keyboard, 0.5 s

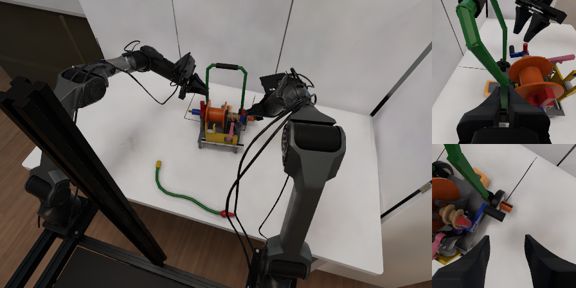R 158 671 594, -17 90 40, 95 4 31, 49. L -36 645 681, 85 50 -16, -17 -2 -98, 10. Camera 799, 0 82 57, 100 0 0

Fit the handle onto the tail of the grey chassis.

L> f12 x10
